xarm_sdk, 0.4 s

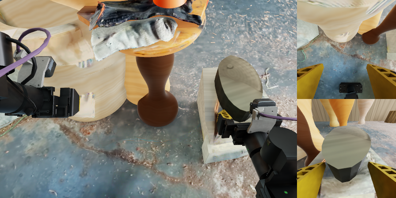R 328 -205 212, 97 7 -22, 7 -100 -1, 93. L 280 279 322, 49 0 -87, 1 -100 0, 93. Camera 12 8 721, 58 8 -81, 5 -100 -7
right.set_servo_cartesian([327.6, -205.3, 212.3, -178.5, -77.0, 2.4])
right.set_gripper_position(850)
left.set_servo_cartesian([279.8, 278.7, 322.3, 179.7, -29.4, 0.6])
left.set_gripper_position(850)

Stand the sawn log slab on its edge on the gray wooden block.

right.set_servo_cartesian([347.2, -204.0, 227.6, -178.7, -79.2, 2.6])
